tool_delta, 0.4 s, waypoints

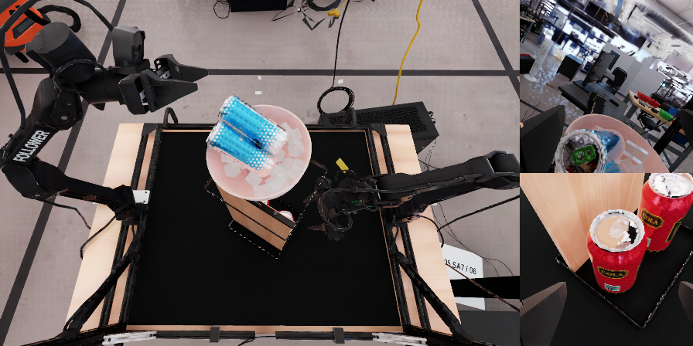R 141 777 210, -76 64 -9, -11 0 99, 77. L -110 339 327, 100 -10 2, -3 -51 -86, 79. Camera 924, -1 91 41, 100 1 0

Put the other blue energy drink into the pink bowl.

done
